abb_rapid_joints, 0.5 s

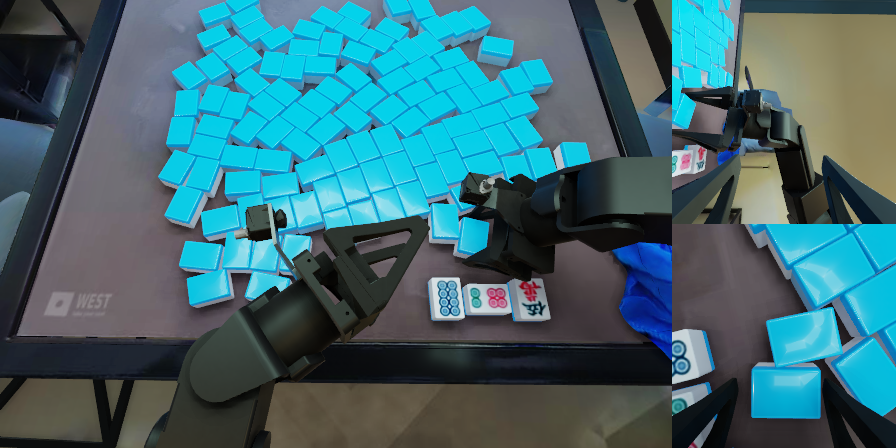R joints -61 12 64 -33 -39 55 40, 581 -74 27, 11 43 -90, 96 -26 -1, 66. L joints 20 -8 -9 92 102 20 -43, 518 52 189, 58 -81 1, 0 1 100, 64. Camera 418 111 485, 37 0 -93, -1 -100 -1
T_ROB_R: MoveAbsJ [-61.0,11.6,64.1,-32.8,-39.2,54.6,40.2], vmax, fine, tool0;
T_ROB_R: g_MoveTo 66.4;
T_ROB_L: MoveAbsJ [19.8,-7.7,-9.5,91.8,101.7,20.1,-43.3], vmax, fine, tool0;
T_ROB_L: g_MoveTo 64.3;

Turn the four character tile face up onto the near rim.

T_ROB_R: MoveAbsJ [-61.4,10.6,65.3,-30.2,-37.5,55.5,38.3], vmax, fine, tool0;
T_ROB_R: g_MoveTo 67.0;
T_ROB_L: g_MoveTo 65.2;
